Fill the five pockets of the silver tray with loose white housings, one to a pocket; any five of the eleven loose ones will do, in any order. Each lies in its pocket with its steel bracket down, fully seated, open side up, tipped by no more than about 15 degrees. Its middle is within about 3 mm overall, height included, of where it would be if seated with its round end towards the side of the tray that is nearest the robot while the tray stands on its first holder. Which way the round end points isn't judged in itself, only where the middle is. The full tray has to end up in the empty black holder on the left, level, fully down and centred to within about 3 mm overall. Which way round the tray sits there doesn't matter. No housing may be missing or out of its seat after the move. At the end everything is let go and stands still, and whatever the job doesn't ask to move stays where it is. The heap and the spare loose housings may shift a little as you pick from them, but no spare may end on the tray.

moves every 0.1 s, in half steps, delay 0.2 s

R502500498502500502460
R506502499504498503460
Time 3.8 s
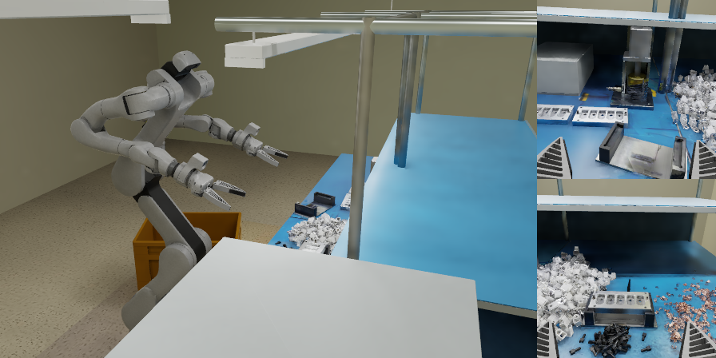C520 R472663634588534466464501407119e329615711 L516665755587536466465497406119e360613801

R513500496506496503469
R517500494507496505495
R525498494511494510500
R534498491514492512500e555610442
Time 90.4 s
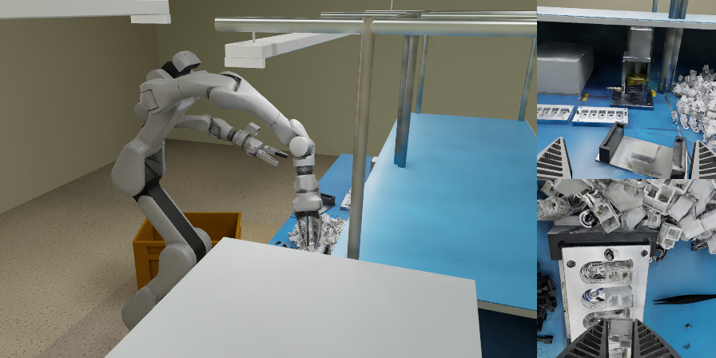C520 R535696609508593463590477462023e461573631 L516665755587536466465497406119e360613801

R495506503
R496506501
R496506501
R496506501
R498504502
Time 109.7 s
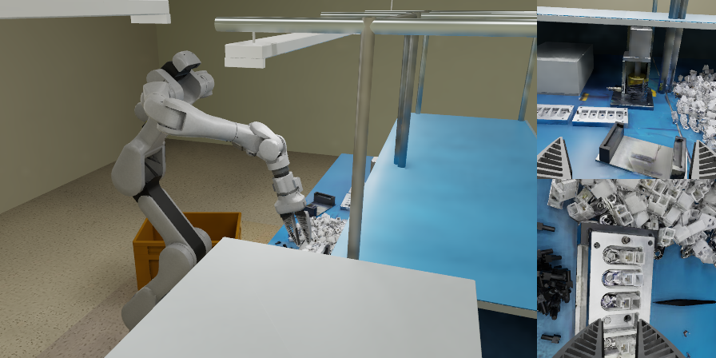C520 R528691609530594486588467465031e425591602 L516665755587536466465497406119e360613801

R501482573481500491500
R493496574483500493500
R484512579482500497500
R476524579484500500500
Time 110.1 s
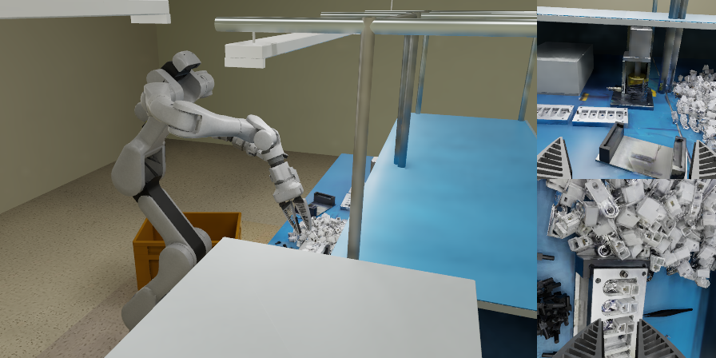C520 R530685623539588471584454471031e434592607 L516665755587536466465497406119e360613801

R494496554483500495500e596412561
R499480561475502490500e609422583
R501474575471502490500e615436606
R501474587469500489500e615458625
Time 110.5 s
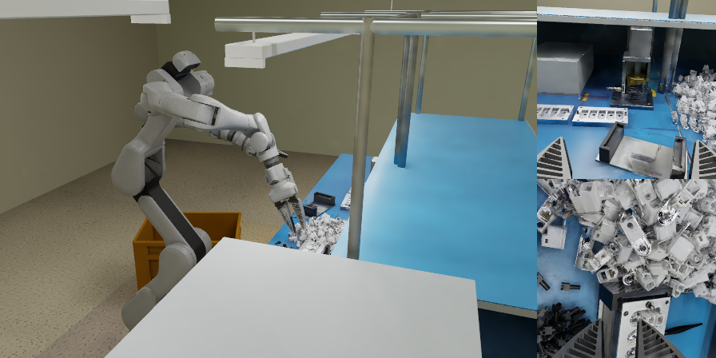C520 R526691634538587467584453473031e447588615 L516665755587536466465497406119e360613801

R499476597467500489500e610468642
R500480605467500489500e602468657
R502482609468500487500e591466672
R508480580477498488500e561464633
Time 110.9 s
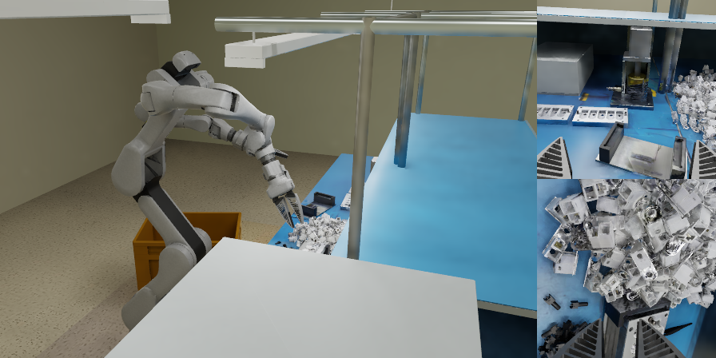C520 R525691646540580455582447479031e461582632 L516665755587536466465497406119e360613801

R511486573483496491500e539468615
R507494562489498494500
R504500555491498495500
R500502542492500497500e510484578
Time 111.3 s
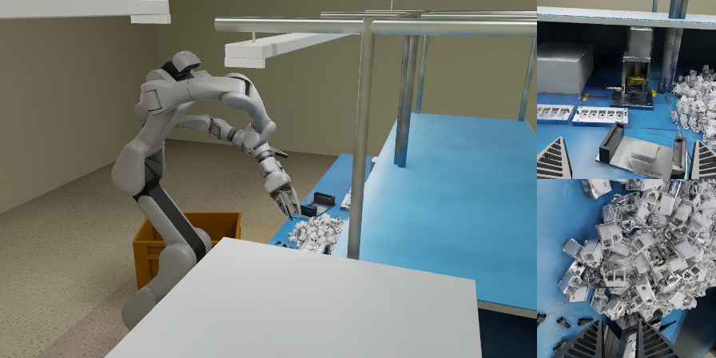C520 R524690659543572446580441485031e470578652 L516665755587536466465497406119e360613801

R501500536494500499500e505480572
R502496525
R504502511
R506510501498500500500e500486528
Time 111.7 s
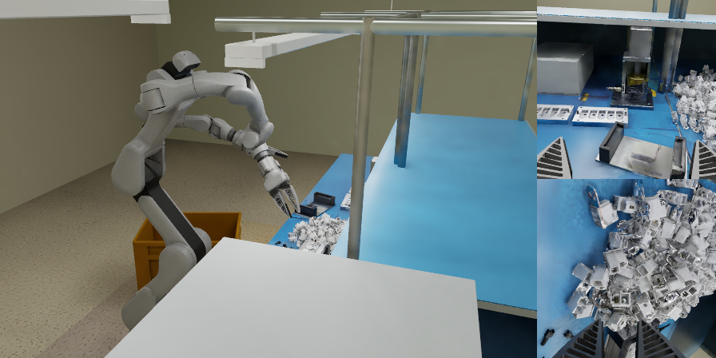C520 R524691667545569443579439488031e472576666 L516665755587536466465497406119e360613801

R504514499e499484530
R513502506
R512502502
R510506498
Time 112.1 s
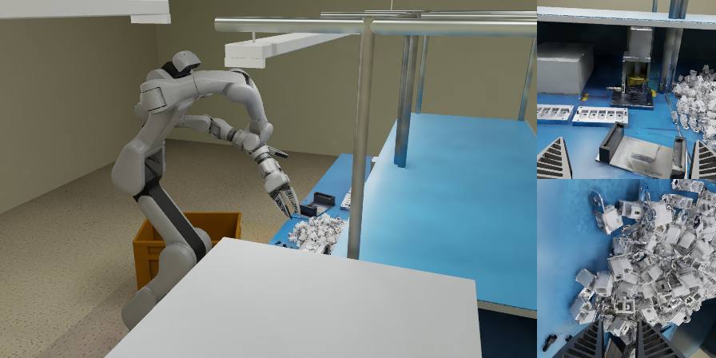C520 R525693667544569442579440489031e472575671 L516665755587536466465497406119e360613801

R504510499
R502508498
R500504498
hold
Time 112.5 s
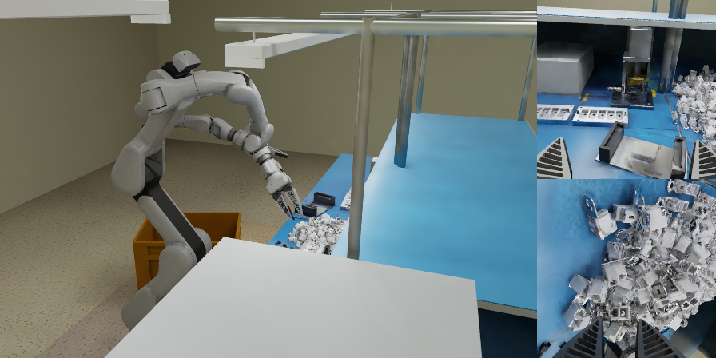C520 R527694667545568443578439489031e472576672 L516665755587536466465497406119e360613801

hold
hold
hold
hold
hold
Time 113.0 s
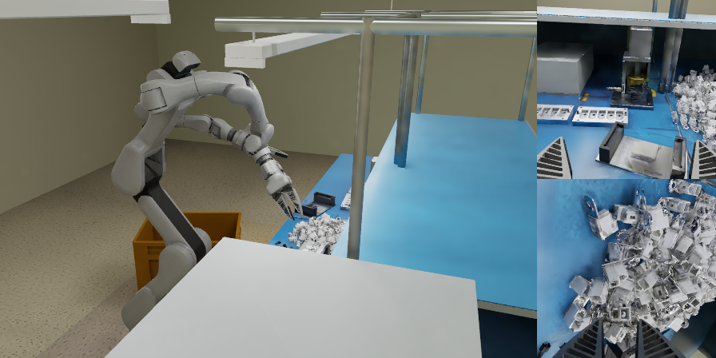C520 R527694667545568443579439489031e472577671 L516665755587536466465497406119e360613801

R500504498
R503506494
R503508492
R503506492
R503506494
R505508495
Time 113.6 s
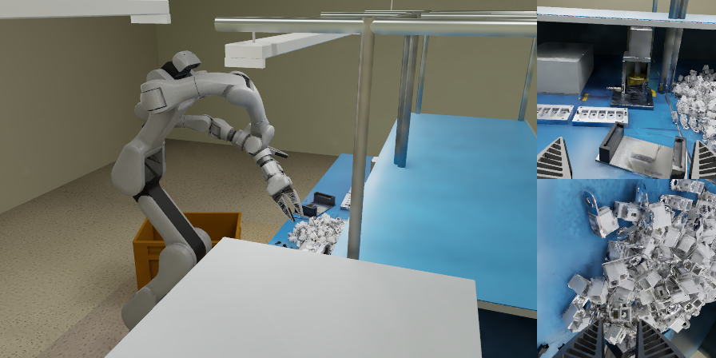C520 R527695666545568442579439490031e472578671 L516665755587536466465497406119e360613801

R505508493
R503506492
R503506494
R505508495
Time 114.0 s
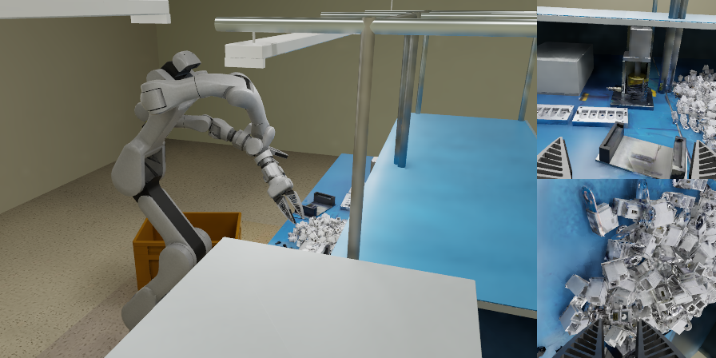C520 R528697664545568442579439490031e472579670 L516665755587536466465497406119e360613801

R505510495
R503506496
R503506496
R505508495
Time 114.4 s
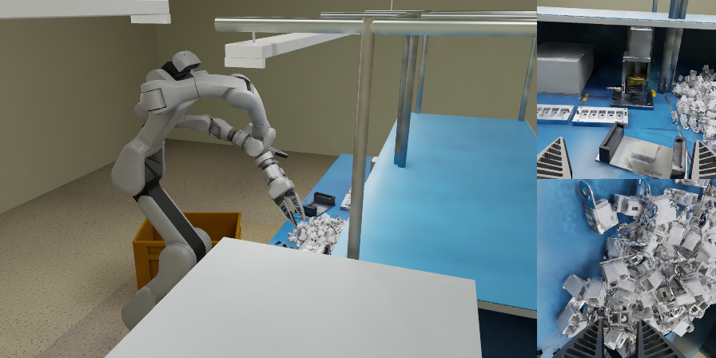C520 R529698663545568442579439490031e473580669 L516665755587536466465497406119e360613801

R505508495
R505506497
R505506497
R502504498
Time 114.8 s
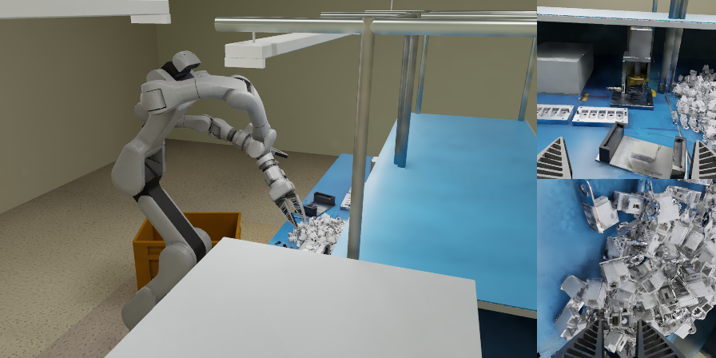C520 R530699662545568442579439490031e473581669 L516665755587536466465497406119e360613801

hold
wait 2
R500502500500500498485
R500502500500500498485
R498502502500500500493
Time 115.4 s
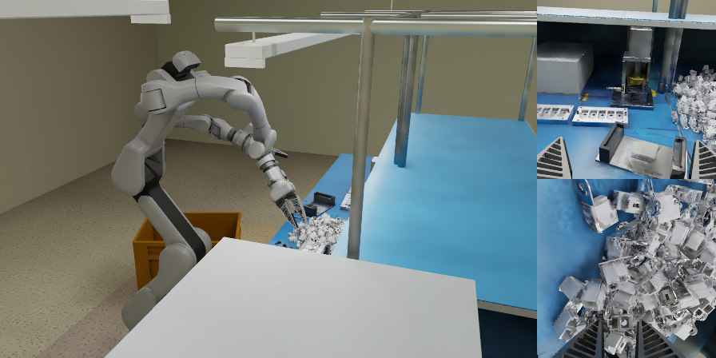C520 R531700662545568442578439490024e473581669 L516665755587536466465497406119e360613801

R496500501500500500493
R496500501500500500493
R504486499
R513472496498500498490
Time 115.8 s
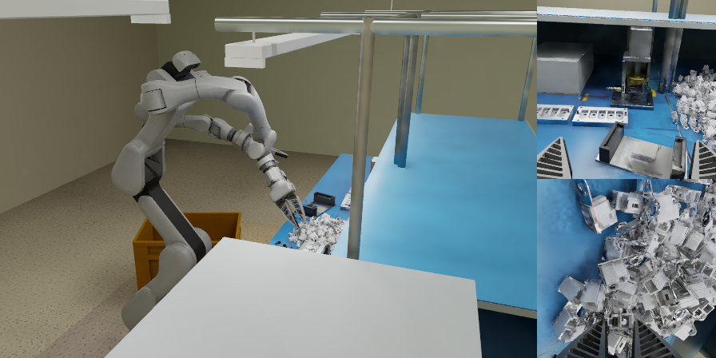C520 R530700662546568442578439490024e473581669 L516665755587536466465497406119e360613801

R514460498
R512454502499500496490
R513454484507500497490
R516456464512498500490
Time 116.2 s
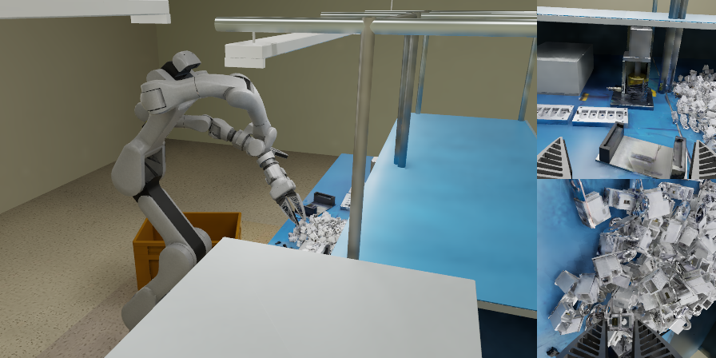C520 R530696662545568442578439489024e472578667 L516665755587536466465497406119e360613801

R517462442518498501490
R517466426522498501490
R500500500500500500490
R500500500500500500490
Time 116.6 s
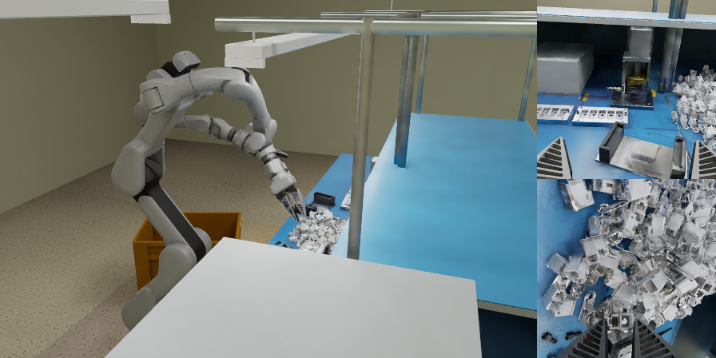C520 R530693657543576451581444484024e471570659 L516665755587536466465497406119e360613801

R509498493
R507496497500500498504
R506496503
R506496501500500498490
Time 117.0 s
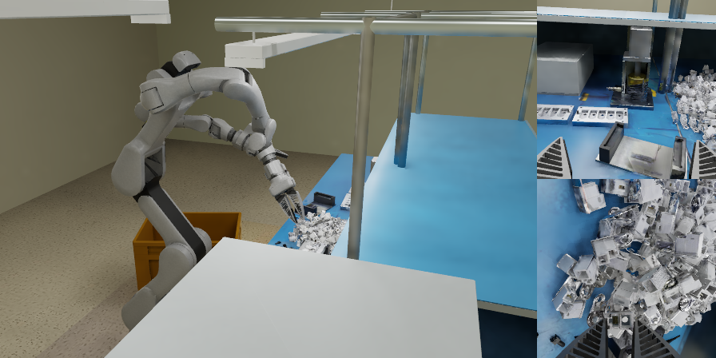C520 R529694658542576451581444484024e471570656 L516665755587536466465497406119e360613801

R506496501
R504496501
R504496501500500500504
R504496501
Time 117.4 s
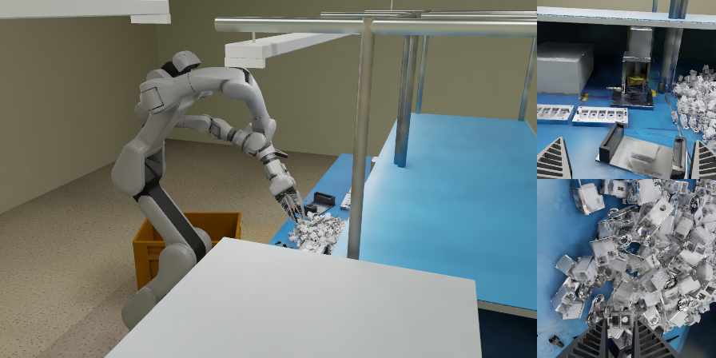C520 R529694658543576451581444484024e471570657 L516665755587536466465497406119e360613801

R504496501500500500490
R504496499
R504496499500498498504
R504498499
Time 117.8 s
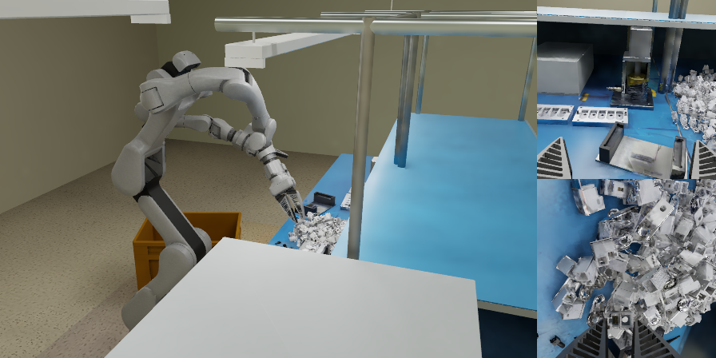C520 R529694659542576451581444484024e471570657 L516665755587536466465497406119e360613801

R504498501500500500490
hold
hold
R502500500498498498504
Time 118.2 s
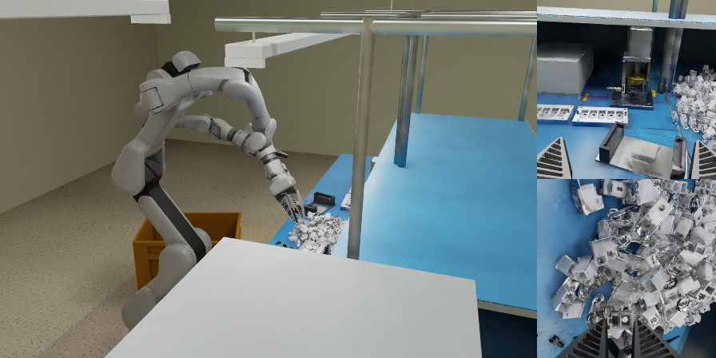C520 R529693658542576451581444484024e471570656 L516665755587536466465497406119e360613801

hold
R502500500500500500490
hold
R502500500500500500504
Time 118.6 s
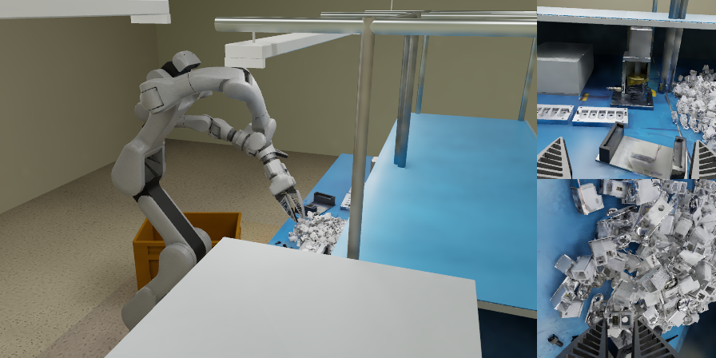C520 R529693658543576451581444484024e471570657 L516665755587536466465497406119e360613801

hold
R502500500500500498490
R503502505
R505504507498500498504
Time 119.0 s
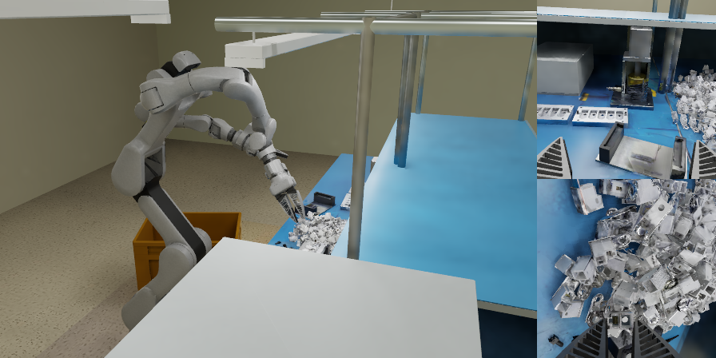C520 R529693658542576451581444484024e471570657 L516665755587536466465497406119e360613801

R507506509
R507508509496500497490
R509508507
R509508509496498497490
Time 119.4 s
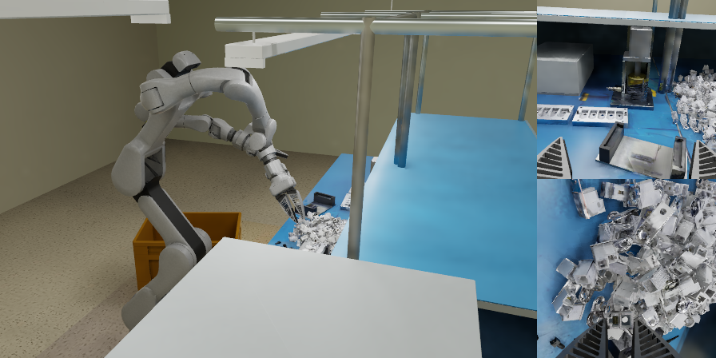C520 R529694660542575449581444484024e471571659 L516665755587536466465497406119e360613801

R500500500500500500504
R500500500
R500500500500500500490
hold
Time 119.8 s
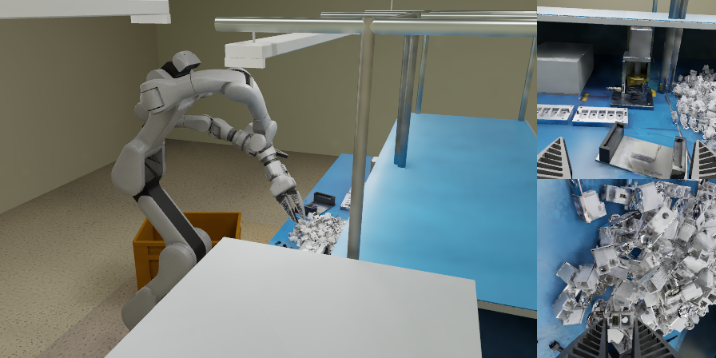C520 R530695660543575449581443485024e472573660 L516665755587536466465497406119e360613801

R500502502500500500504
hold
R500502500500500500490
R500506500498500500490
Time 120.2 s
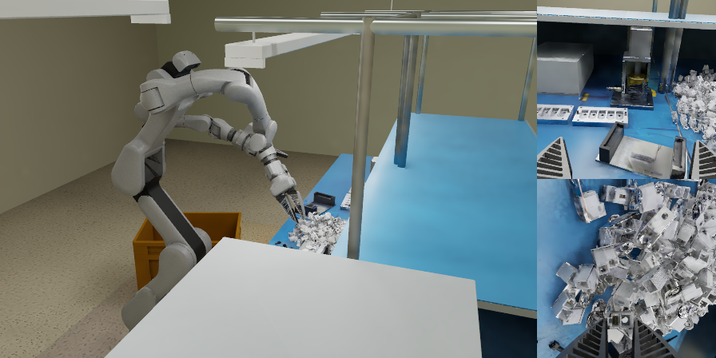C520 R530695660543574449581443485024e472573661 L516665755587536466465497406119e360613801

R500510500496500497490
R498510498496500497504
R498512500496500497500
R498514500496502497490
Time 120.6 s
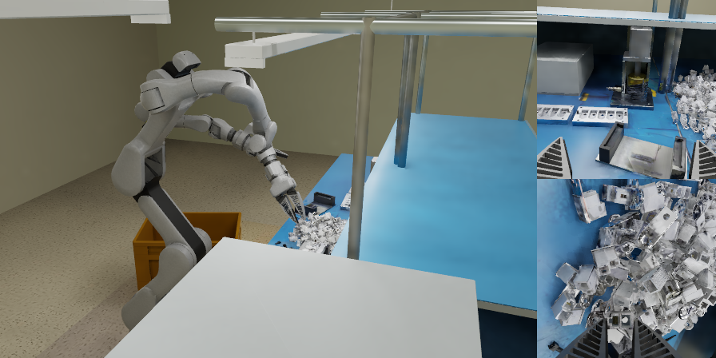C520 R530695660543573447581442486024e472574662 L516665755587536466465497406119e360613801

R498514500
R498514502496500499490
R498514502496500499504
R498512502
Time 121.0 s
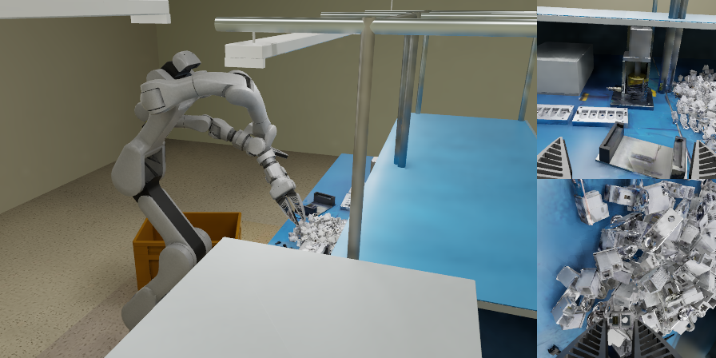C520 R530697660544571446580441488024e472576664 L516665755587536466465497406119e360613801

R498510502496502499490
R495512503
R495514503496500497490
R496512501498500498504
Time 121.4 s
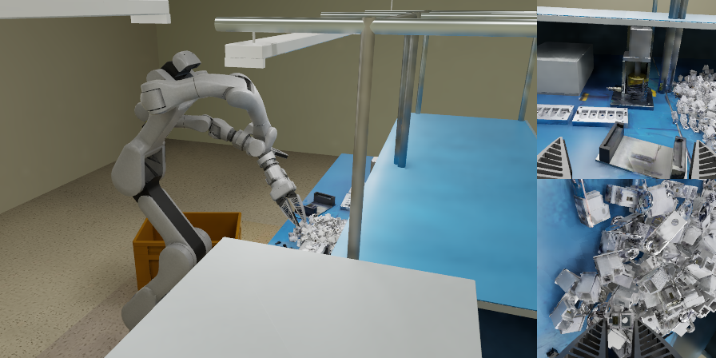C520 R531698661545569443579440489024e472579667 L516665755587536466465497406119e360613801

R495512503
R494508501500502502490
R494508501
R494506499500500500504
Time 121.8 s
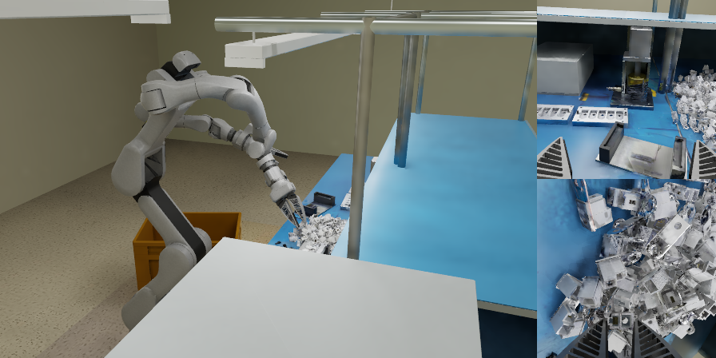C520 R531699661546568442578439490023e473581668 L516665755587536466465497406119e360613801

R494506499
R492506499
R494506499502502502490
R494506499
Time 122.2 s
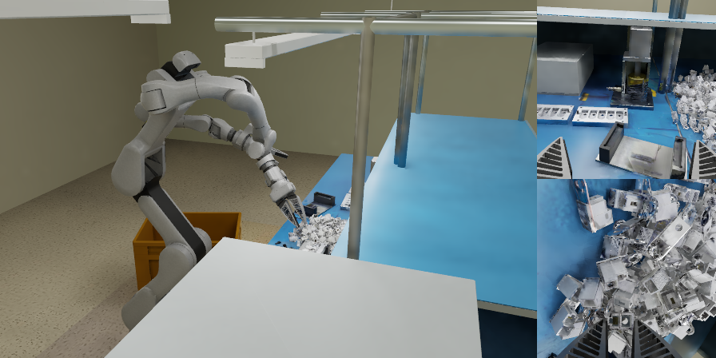C520 R531699661546567442578438491023e473581668 L516665755587536466465497406119e360613801

R496504499500500500504
R496502499
R494504499
R496504499
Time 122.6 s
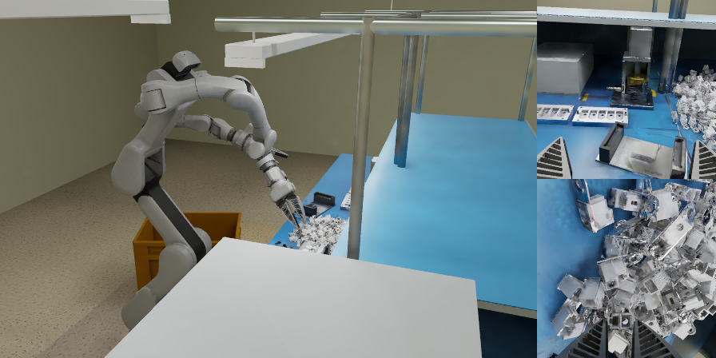C520 R531699661546568442578439490023e473581668 L516665755587536466465497406119e360613801

R496502499500502502490
R496502499
R496502499500500500504
R496502499
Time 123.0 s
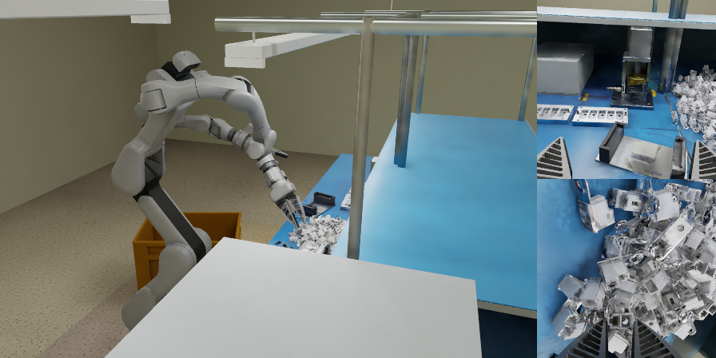C520 R531700661545568442578439490023e473581668 L516665755587536466465497406119e360613801

R496502499
hold
R498500498500500502490
hold
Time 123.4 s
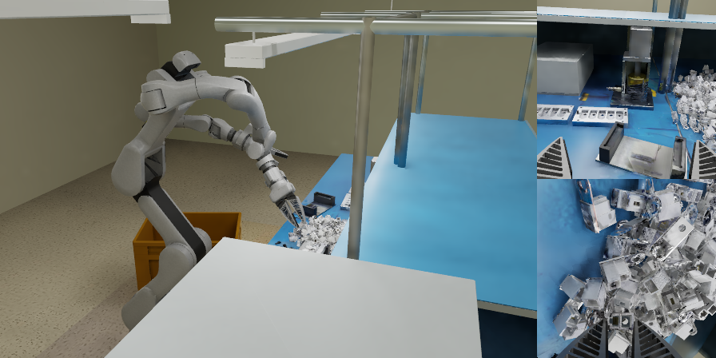C520 R530700661546568442578439490023e473581668 L516665755587536466465497406119e360613801

R500500500500500500504
hold
hold
R500500500500500500514
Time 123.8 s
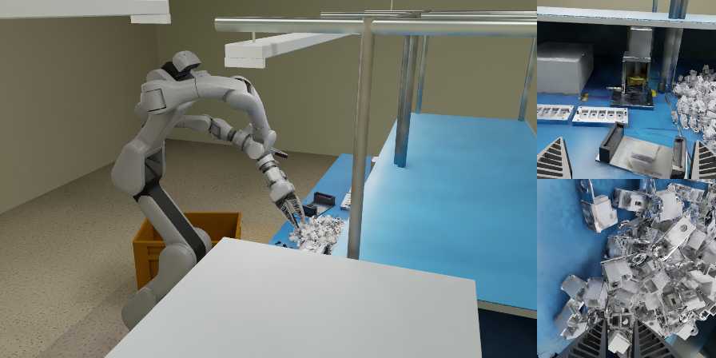C520 R530700661545568442579439490023e473581668 L516665755587536466465497406119e360613801

R500500500500500500509
R500500500500500500505
hold
hold
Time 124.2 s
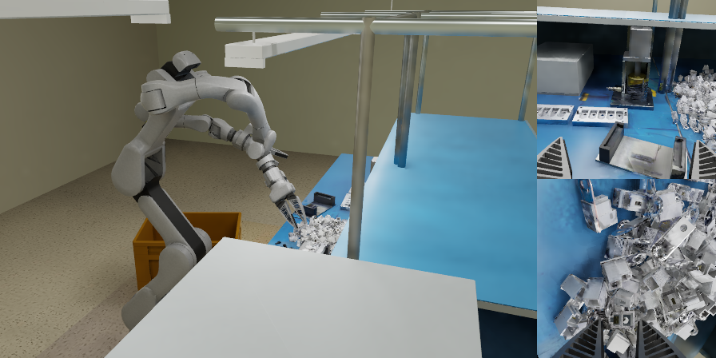C520 R530700661545568442579439490032e473581668 L516665755587536466465497406119e360613801

hold
R506484499500500498500
R512470498499500496500
R510464503
R500466510500502498500
R504470515507506495487
